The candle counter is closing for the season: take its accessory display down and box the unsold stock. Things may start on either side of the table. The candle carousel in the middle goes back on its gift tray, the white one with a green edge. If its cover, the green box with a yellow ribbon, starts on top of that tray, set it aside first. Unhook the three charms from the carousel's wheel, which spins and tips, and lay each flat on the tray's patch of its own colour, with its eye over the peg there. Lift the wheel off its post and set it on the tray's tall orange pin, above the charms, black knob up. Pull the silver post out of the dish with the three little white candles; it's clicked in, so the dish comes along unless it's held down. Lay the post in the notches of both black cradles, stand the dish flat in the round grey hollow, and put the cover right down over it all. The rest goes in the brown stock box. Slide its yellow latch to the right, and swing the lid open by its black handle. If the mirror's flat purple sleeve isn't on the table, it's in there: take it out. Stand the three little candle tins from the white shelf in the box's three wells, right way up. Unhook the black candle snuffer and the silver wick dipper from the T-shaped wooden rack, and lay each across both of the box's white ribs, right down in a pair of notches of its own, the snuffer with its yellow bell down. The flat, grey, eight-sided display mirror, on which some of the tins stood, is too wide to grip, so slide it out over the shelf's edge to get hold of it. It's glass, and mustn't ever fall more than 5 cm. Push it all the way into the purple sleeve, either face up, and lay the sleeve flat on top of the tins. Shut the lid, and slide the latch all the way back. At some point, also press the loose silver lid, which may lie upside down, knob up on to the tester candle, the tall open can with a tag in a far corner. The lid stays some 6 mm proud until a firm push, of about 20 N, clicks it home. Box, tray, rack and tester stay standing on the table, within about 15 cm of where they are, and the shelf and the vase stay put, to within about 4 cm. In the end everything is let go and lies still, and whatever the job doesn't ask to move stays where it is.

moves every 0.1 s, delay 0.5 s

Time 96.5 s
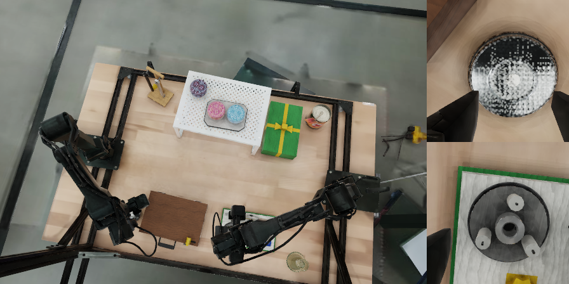C574 R523772244483599501506500600074 L427773261503600497414501449053

L500500500499497500500
hold
hold
hold
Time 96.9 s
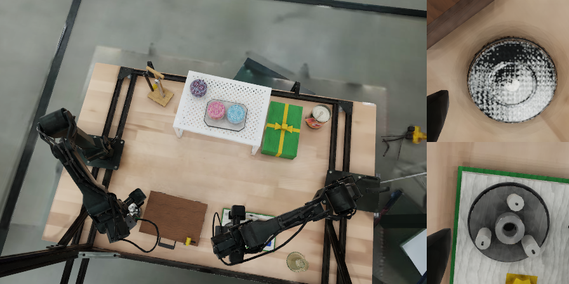C574 R523772244483599501506500600074 L428774260509599493431501428080

hold
L500507501
L500514500
L498517501
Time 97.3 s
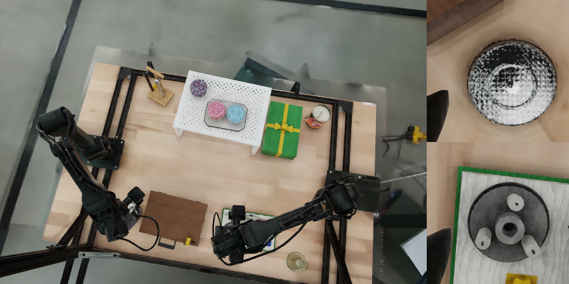C574 R523772244483599501506500600074 L428774260510599492433501426080

L498514501
L498511502
L499506501
L500505501
L500506501
L499506500
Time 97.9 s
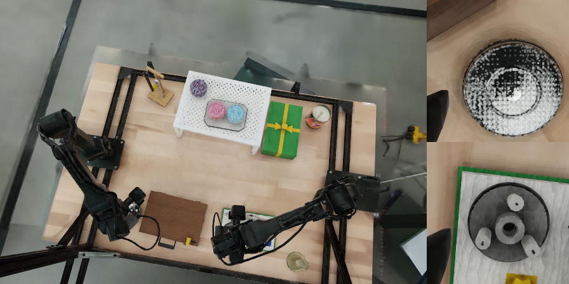C574 R523772244483599501506500600074 L427778261510599492433501426080

L499506501
L499506501
L499505501
L499504501
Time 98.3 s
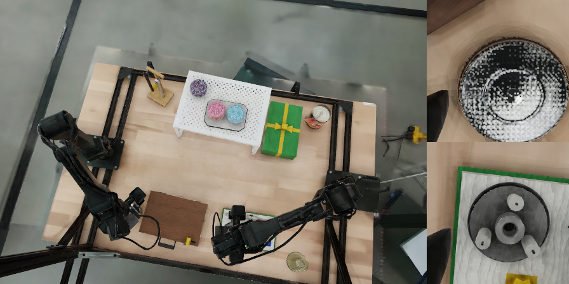C574 R523772244483599501506500600074 L427781261510599492433501426080

L500503501
hold
hold
hold
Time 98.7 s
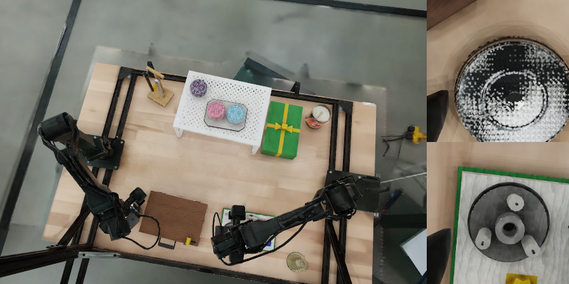C574 R523772244483599501506500600074 L427783261510599492433501426080

hold
R500489510501500508460 L500500500500500500476
R500479520502501516460 L499500500500500500476
R499474526503502520469 L500488501500500500485
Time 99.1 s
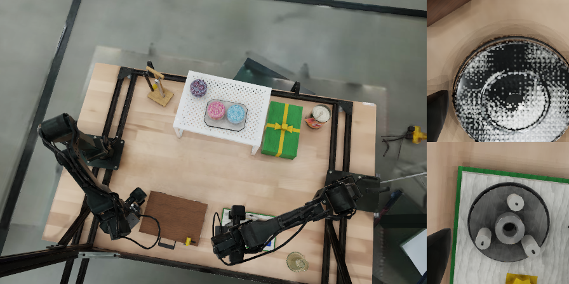C574 R523772244483599501506500600074 L427784261510599492433501426080

R500475526503502520488 L501475502500500499490
R500478523503502518500 L508469506497498495490
R500481521502502516500 L513470514496497491490
R500484516502501513500 L514475513495497490490
R500486516502501512500 L515476515495497490490
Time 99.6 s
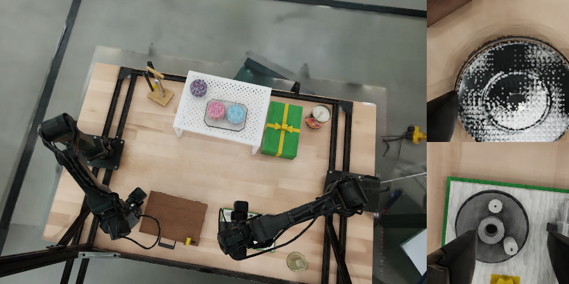C574 R522766249470595502507500600038 L427783261510599492433501426066

R500485519502502514500 L518474516494495488490
R500486517502501513500 L517477516495496489490
R501486517502501513500 L518477515495496489490
R501485518502501514500 L521476516494495487490
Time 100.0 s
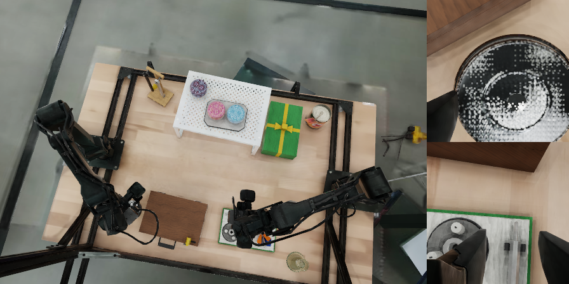C574 R522757259446584506510500600031 L431771265520597488435504424066

R500488516502501512500 L518480514495496489490
R501488516502501513500 L520481514494496489490
R501487519502502515500 L524479514493496487490
R500488516502501513500 L521483512495497489490
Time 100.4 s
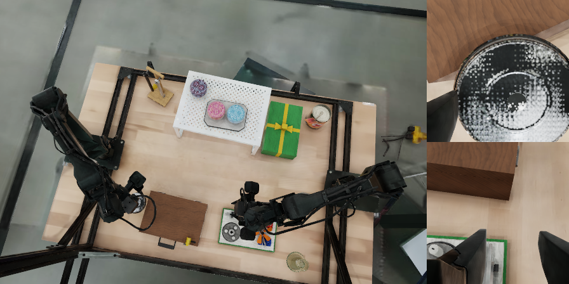C574 R521752265432573508511499599031 L438761270535592482440507420066

R501488516502501513500 L522484512495496489490
R501488518502501514500 L526483513494496487490
R501490516502501512500 L523486511495496489490
R501490516502501513500 L523486510495497489490
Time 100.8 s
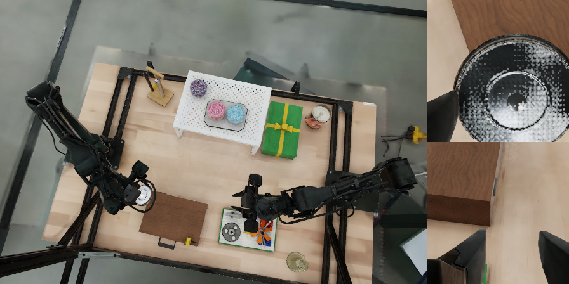C574 R521747272421560510513500599031 L445754276549584478446509416066

R501489518502501515500 L527485512493496487490
R501491516502501512500 L524488510494496489490
R501492515502501512500 L525489509495496489490
R501493518503501514500 L529488510494496488490
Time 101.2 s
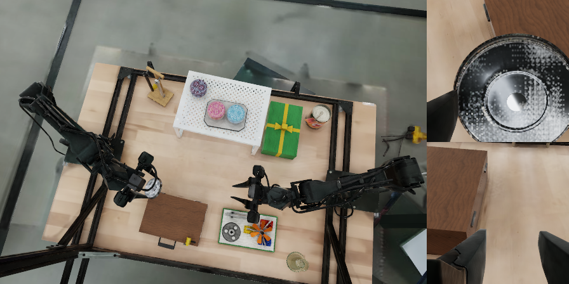C574 R521742280410542514515500599031 L457746281566571475453512412066

R501493516502501512500 L525490510495496489490
R501493514502501512500 L526491508494497489490
R501493517502501514500 L530492509494496488490
R502494516502501513500 L527492509495497489490
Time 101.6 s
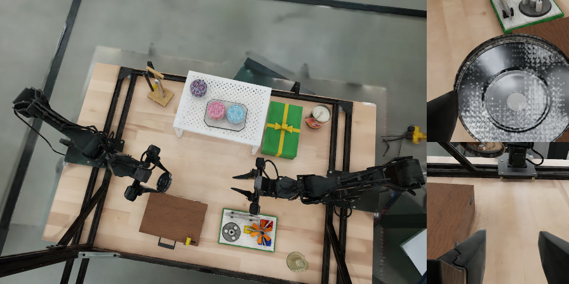C574 R521738286405525516516501599031 L466742285577558474460511409066

R501497507501500506500 L527493506495497489490
L532495507494496488490
L530495507494496489490
L530497507495496490490
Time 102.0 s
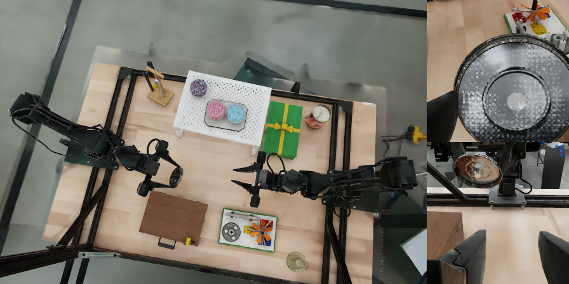C574 R521735293402506518518502598031 L478738289587542474467509406066

L532499506494497489490
L531498505494497489490
L518497503496498493490
L514498502497498495490
